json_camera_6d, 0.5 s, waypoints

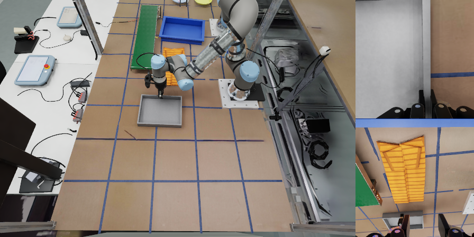R 38 -778 1242, -3 92 38, 100 4 -3, 40. L -111 -149 1223, -5 50 87, 3 -87 50, 9. Camera 1027, 4 -49 -87
{"right": {"position": [0.038, -0.778, 1.242], "rotation": [0.045, -0.378, 0.925, 0.999, 0.045, -0.030], "gripper": 0.040}, "left": {"position": [-0.111, -0.149, 1.223], "rotation": [-0.999, -0.045, -0.027, 0.026, -0.866, 0.499], "gripper": 0.009}}

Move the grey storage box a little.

{"right": {"position": [0.038, -0.778, 1.242], "rotation": [0.045, -0.378, 0.925, 0.999, 0.045, -0.030], "gripper": 0.039}, "left": {"position": [-0.120, -0.147, 1.197], "rotation": [-0.973, 0.176, -0.148, -0.226, -0.856, 0.465], "gripper": 0.000}}
